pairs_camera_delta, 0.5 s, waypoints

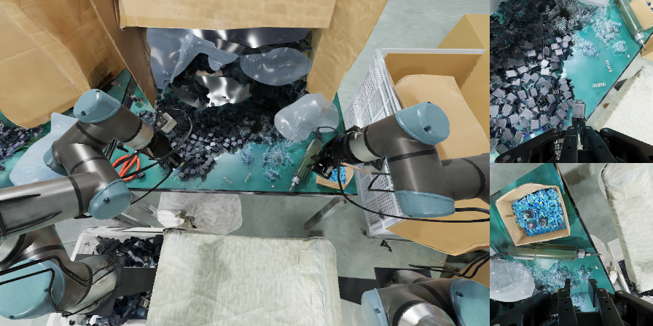R 207 0 646, -33 22 92, -49 79 -37, 30. L -201 1 702, 36 39 84, 63 56 -53, 5. Camera 745, -2 -45 -89

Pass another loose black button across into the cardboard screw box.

R: position x=-119 y=+12 z=-39 rotation rx=+10.2 ry=-15.4 rz=+9.5 grip=+1 | L: position x=+135 y=-3 z=-25 rotation rx=+10.2 ry=+32.0 rz=+32.6 grip=-5
